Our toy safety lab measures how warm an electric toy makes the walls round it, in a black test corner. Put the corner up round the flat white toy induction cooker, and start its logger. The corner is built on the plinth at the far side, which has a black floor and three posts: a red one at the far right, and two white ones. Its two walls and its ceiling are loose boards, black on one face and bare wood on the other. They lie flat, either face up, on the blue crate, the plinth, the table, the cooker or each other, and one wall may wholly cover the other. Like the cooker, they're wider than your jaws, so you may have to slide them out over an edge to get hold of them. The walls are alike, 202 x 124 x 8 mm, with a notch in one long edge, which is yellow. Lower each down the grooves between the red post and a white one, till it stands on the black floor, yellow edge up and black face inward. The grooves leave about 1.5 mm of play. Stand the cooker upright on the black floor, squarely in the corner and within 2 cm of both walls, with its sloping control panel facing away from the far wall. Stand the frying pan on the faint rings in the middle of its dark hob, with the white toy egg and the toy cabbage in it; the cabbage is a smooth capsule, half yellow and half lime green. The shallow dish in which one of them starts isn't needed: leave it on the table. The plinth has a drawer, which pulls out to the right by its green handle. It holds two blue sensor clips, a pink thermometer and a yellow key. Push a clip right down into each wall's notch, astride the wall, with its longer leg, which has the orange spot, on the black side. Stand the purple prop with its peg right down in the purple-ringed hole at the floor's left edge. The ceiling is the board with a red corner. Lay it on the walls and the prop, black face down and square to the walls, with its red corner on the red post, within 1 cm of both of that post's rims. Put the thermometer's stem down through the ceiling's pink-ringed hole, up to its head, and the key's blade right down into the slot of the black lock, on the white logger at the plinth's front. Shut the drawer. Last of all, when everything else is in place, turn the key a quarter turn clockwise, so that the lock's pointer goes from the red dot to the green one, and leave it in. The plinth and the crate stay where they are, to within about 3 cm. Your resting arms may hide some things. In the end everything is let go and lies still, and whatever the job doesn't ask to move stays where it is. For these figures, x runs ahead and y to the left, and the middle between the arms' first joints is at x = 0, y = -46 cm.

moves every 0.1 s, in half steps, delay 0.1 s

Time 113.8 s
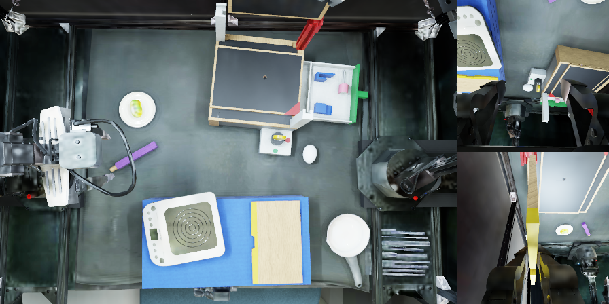C586 R532633336449586504492500400008 L452643258550587506489500599063

R499512502
R498506500
R499504502
hold
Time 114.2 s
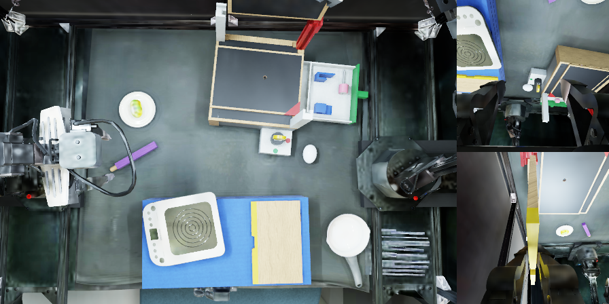C586 R532635336449586504492500400008 L452643258550587506489500599063

hold
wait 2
R496504501
R492510500
R490510500501502498493
